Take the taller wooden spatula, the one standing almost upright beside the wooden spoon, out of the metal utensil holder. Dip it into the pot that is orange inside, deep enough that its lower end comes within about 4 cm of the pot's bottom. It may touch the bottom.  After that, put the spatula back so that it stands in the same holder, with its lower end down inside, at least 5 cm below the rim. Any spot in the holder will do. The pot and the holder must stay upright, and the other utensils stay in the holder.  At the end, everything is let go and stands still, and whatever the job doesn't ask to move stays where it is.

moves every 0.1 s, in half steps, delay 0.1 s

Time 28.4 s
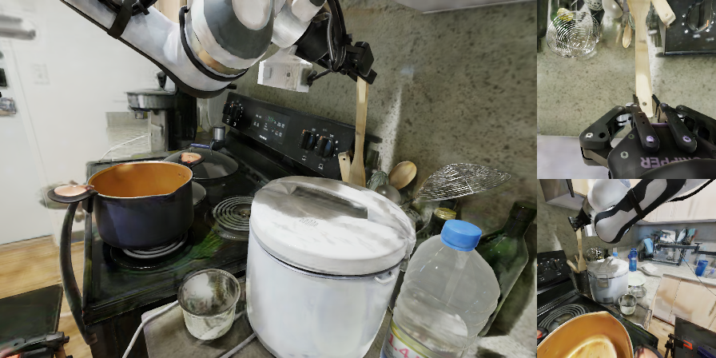C523 R548501382582541539457501590025e401467303

R555570514490500515490
R554572517490500515490
R552576518489500513490
R551576516490500512490
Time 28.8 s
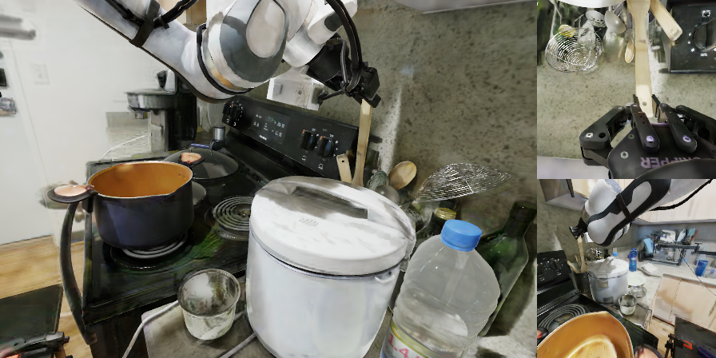C523 R553512383579549537456503590024e406469305

R551578516490500512490
R550578514490500512490
R549578515492500511490
R546578514492502511490
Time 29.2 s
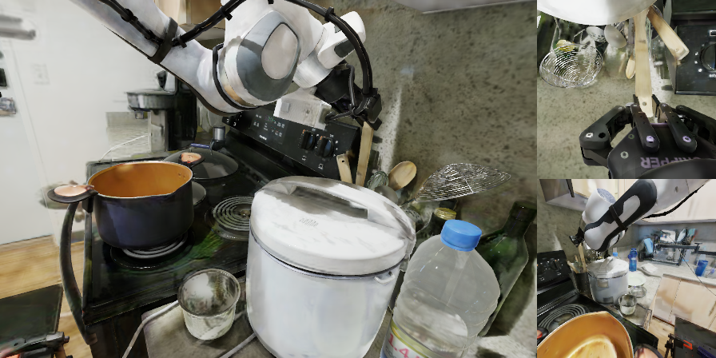C523 R556523384576556533456506590024e411473308

R540558511496502509490
R538554512497500506490
R533548512497500506490
R532548510497500506490
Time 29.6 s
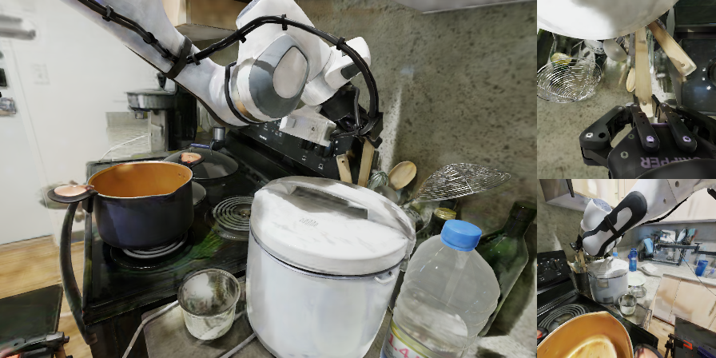C523 R559532385574560531456507590024e415476311

R530538509
R528534510
R527530508497500504490
R526528507
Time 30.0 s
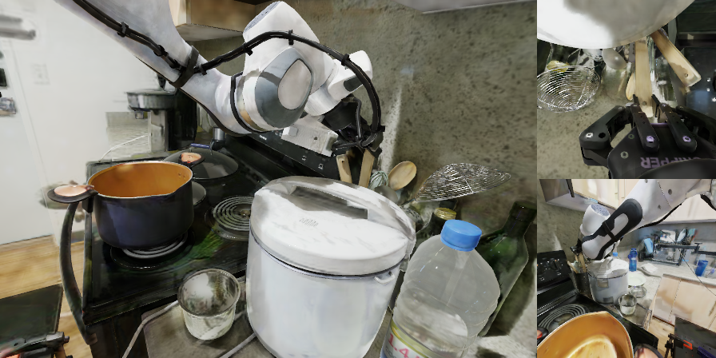C523 R561537386573562530456507590024e418478312

R524528508
R524528508
R524528508499500503490
R524524508
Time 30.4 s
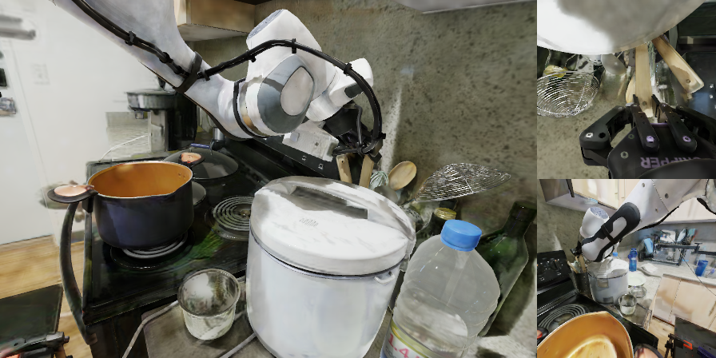C523 R561541386572563530456508590024e419479313

R523518506
R522512507
R521508505
R521508505
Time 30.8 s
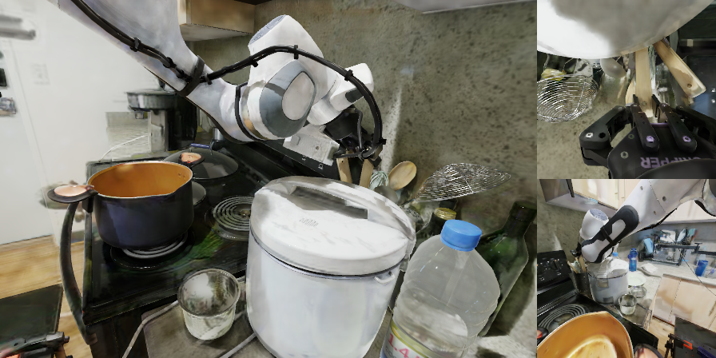C523 R562542386571564529456508590024e420480313

R518508504
R515506503
R510504502
R504500500
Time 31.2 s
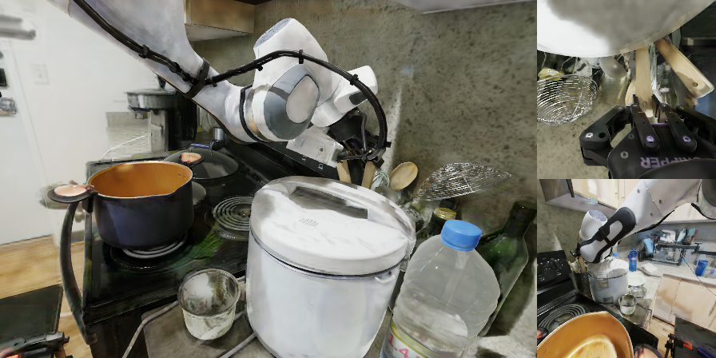C523 R564543387571564529456508590024e421481314

hold
hold
R497498499
R496498500
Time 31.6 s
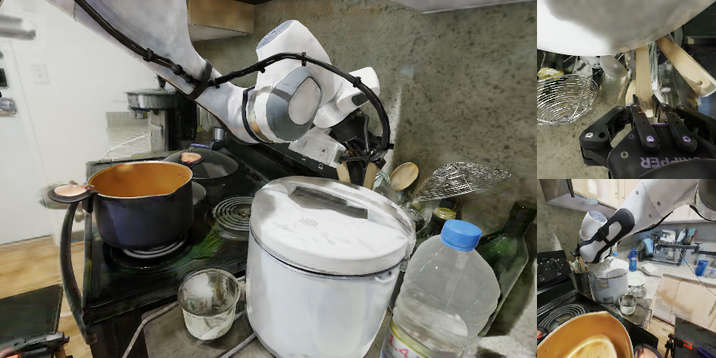C523 R565543387571564529456508590024e422482314

R496498500
R496498500
R496498500
R496498500
R496498500
R496498500
R496498500
R497498499
R496498497
R496498497
R496500497
hold
R496502497
R496502497
R496502497498502501520
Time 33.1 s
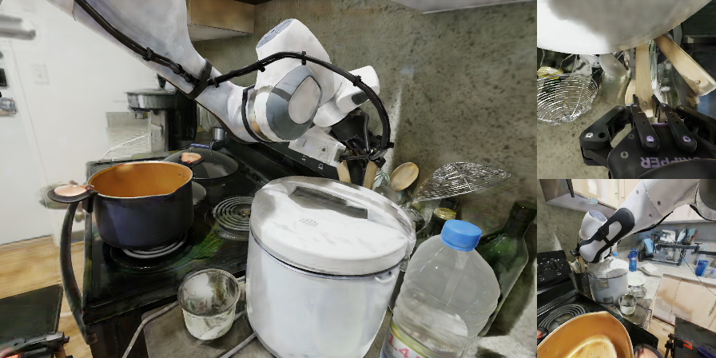C523 R565543387571563530456508590024e422482314

R496502497498502501520
R496502497498502501520
R496504497498502501512
R499504498
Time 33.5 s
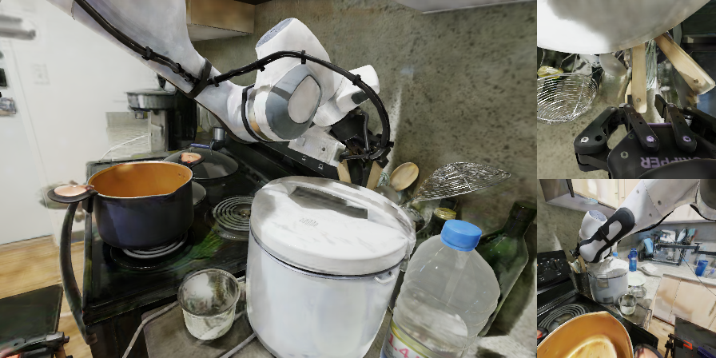C523 R564543387571563530456508590043e422481314

R499504498
hold
hold
hold
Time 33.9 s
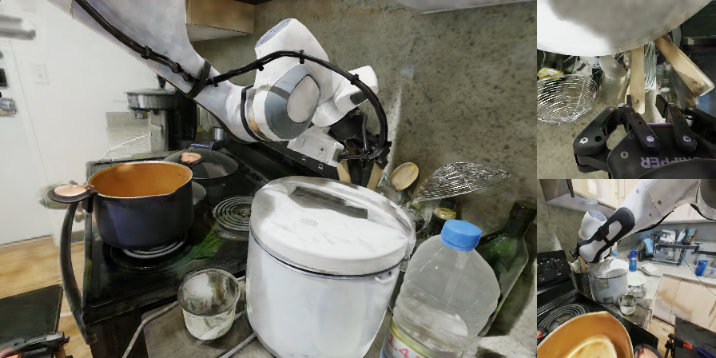C523 R564543387571564529457508590045e422481314

hold
hold
hold
R485486492
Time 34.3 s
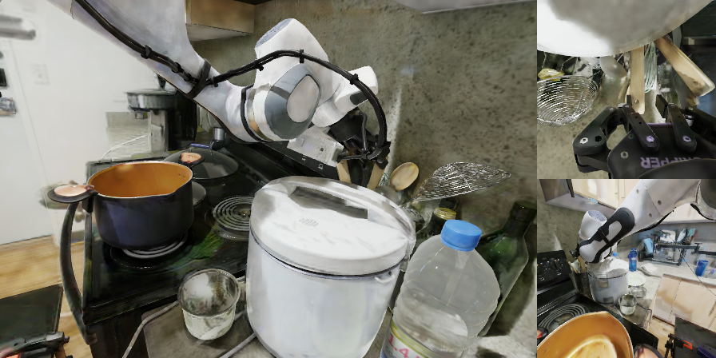C523 R564543387571564529457508590045e421481314

R469472485
R444452471
R420434461
R415434459
